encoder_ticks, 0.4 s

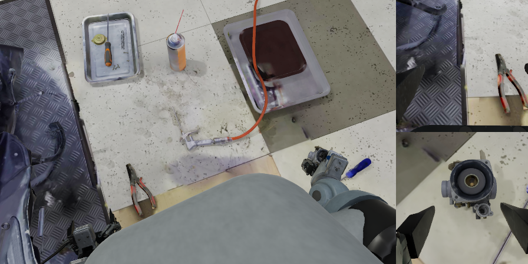R joints -111 68 39 107 63 -12 41, 162 -479 93, 34 -43 -84, -77 -64 2, 74. L joints 116 -74 -30 -123 -11 14 -3, 295 220 233, 81 -9 -58, -12 -99 0, 101. Camera 77 1 1209, 30 -14 -94, -42 -91 0
788,2824,2495,3260,2764,1909,2512,74,3368,1205,1708,647,1921,2204,2013,101

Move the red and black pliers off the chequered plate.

895,2828,2374,3318,2736,1794,2627,66,3368,1205,1708,647,1921,2204,2013,101
